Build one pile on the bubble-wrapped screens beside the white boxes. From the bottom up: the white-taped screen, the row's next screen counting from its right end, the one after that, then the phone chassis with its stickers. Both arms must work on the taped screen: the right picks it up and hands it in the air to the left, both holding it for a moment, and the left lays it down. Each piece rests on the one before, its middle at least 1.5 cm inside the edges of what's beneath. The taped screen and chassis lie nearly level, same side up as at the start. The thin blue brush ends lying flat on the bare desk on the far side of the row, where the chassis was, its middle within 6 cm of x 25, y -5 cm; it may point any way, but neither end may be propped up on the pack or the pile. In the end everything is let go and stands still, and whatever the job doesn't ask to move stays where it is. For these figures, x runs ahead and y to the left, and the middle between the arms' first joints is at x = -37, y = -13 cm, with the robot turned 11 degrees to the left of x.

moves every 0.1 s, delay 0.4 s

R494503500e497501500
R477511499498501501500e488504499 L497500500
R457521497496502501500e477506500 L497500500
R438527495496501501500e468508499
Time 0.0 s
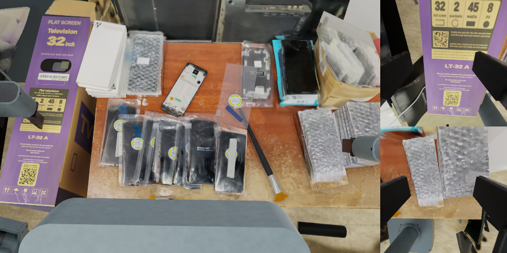C573 R599700299498596529600503497088e615694225 L399709316501600499600499496088e391687251

R425530490496501500500e462508497
R416530485497501499500e457508497
R414526481498500499500e457506496
R415520478500499498500e458504496
R423514477502499498500e462502495
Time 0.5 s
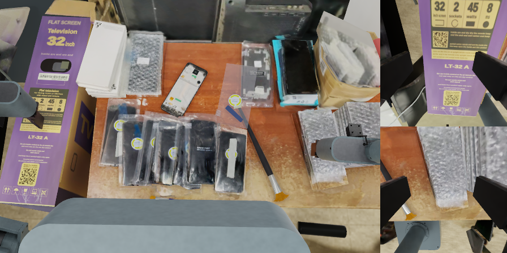C573 R571713296499598522600503492088e604696225 L399709316501600499600499496088e391687251

R434508478504498499500e468501495
R451504483504498500500e476500496
R469502489e485500497
R487500496e493500499
R496499500
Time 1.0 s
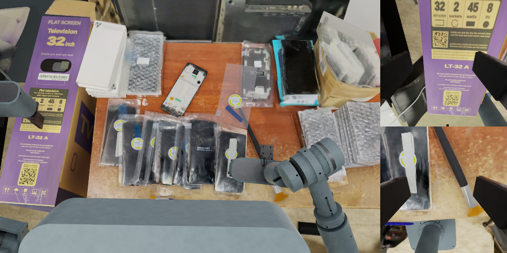C573 R533722286503597524600499491088e587698223 L399709316501600499600499496088e391687251

R498499500
R498499500
R498499500
hold
hold
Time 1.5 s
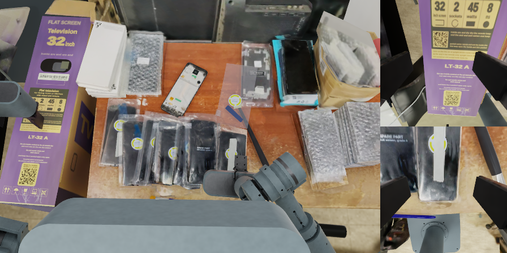C573 R527723285502597525600499492088e582698223 L399709316501600499600499496088e391687251

hold
R499504504500500500460
R498509508500500500460
R499508506500500499463e489501488
R499507505500500499481e487502484
R497510505500500501493
R499508503
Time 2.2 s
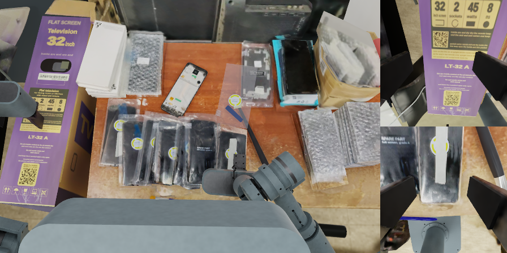C573 R527725286502597525600500492052e581698222 L399709316501600499600499496088e391687251

R501508501e493501489
R500509501e490501486
R499508499
R499505499
R503502500500498500500
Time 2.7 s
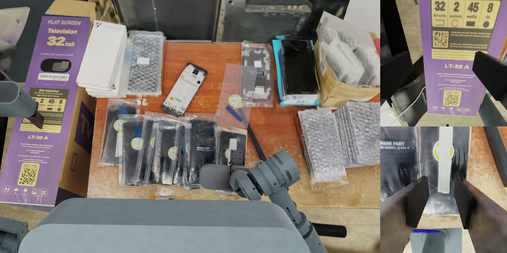C573 R527729289502596526600499493035e578698218 L399709316501600499600499496088e391687251

R506501500500495499500e500501494
R507500500500495499500e500501492
R506500499499495500500
R508501500500495500500
R508500501500495500500
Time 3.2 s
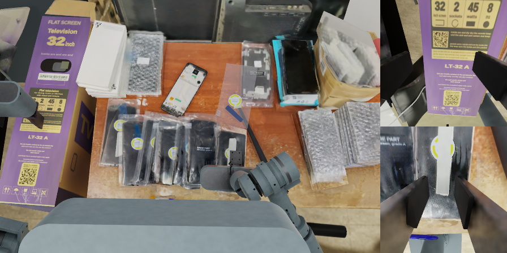C573 R527730290501596526600500497034e578699214 L399709316501600499600499496088e391687251

R508500500500494500500e502501493
R508500500500494500500e501501491
R504501499
R500495500
R500490500
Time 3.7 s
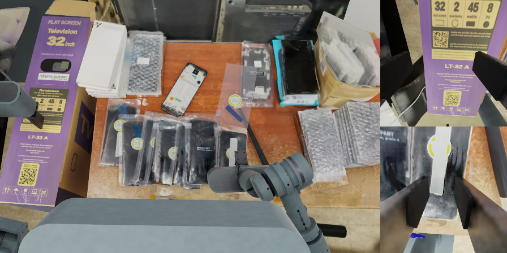C573 R530730290498596526600500507034e580699213 L399709316501600499600499496088e391687251

R499491500500500500516
R498493499500500500516e489499496
R498493498500500500523e489499494
R497494497500500501519
R498494498500500500523
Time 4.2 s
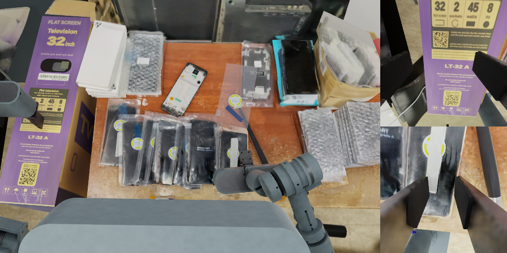C573 R532728289498597525600499510048e579699212 L399709316501600499600499496088e391687251

R498494498500500500519
R498497499500500500505
hold
hold
hold
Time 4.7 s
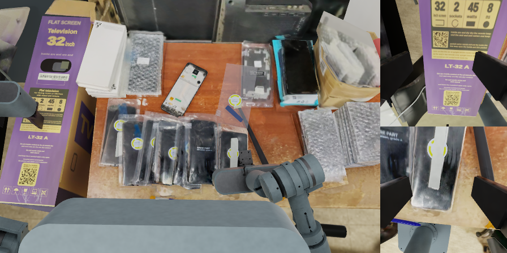C573 R531725288498597525600500509087e576699211 L399709316501600499600499496088e391687251

hold
R498503495500503500493
R496507491500506500493
R497506492500505500500
R497507492500505500500
R496509491500507500500
R497507493500505500500
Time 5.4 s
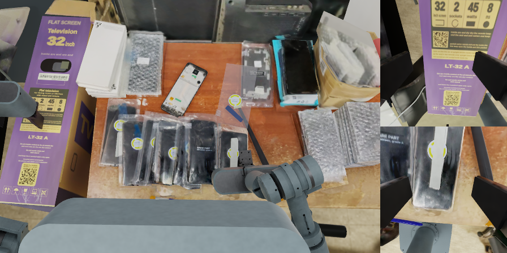C573 R531726286500597525600499504081e575699209 L399709316501600499600499496088e391687251

R498507497
R499509498
R500508498
R500505499
R500502500500500500477e505501503
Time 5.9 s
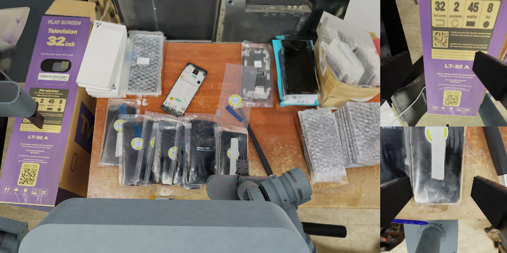C573 R529730283501597526600500496081e574699205 L399709316501600499600499496088e391687251

R500501500500500500477e504501503
R501500500500500500491
R501500500500500500491
R500500500500500500491
R500497500
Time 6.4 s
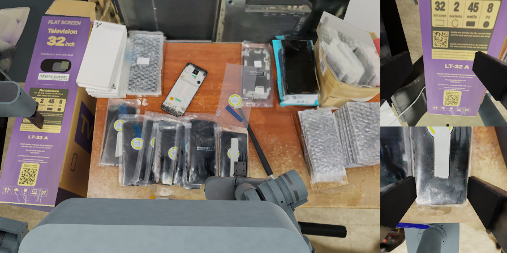C573 R528732283501597526600500496068e575699204 L399709316501600499600499496088e391687251

R500493500
R500489500
R501487500
R499485501
R499485501
R500485501
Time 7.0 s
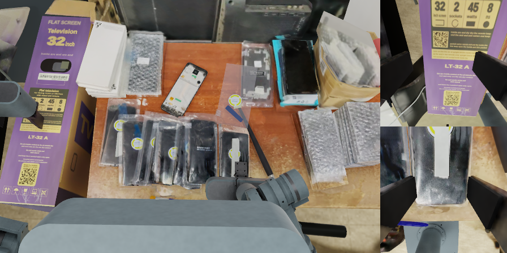C573 R529730283501597525600499497068e574699205 L399709316501600499600499496088e391687251

R500489501
R499495501
hold
hold
hold
